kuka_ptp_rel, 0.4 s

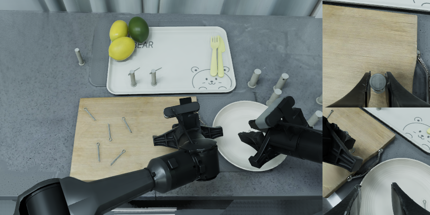R joints 2 68 -50 47 50 -71, 288 -167 136, 50 55 -67, 75 -66 1, 31. L joints -61 113 -90 44 63 -92, 330 -27 55, 63 11 -77, 19 -98 2, 13. Camera 5 11 705, 51 2 -86, 3 -100 -1

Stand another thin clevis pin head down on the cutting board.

R: GRIP(32.0)
L: PTP_REL {A1 0.02, A2 -0.08, A3 0.31, A4 -0.10, A5 -0.41, A6 0.12}
L: GRIP(31.9)
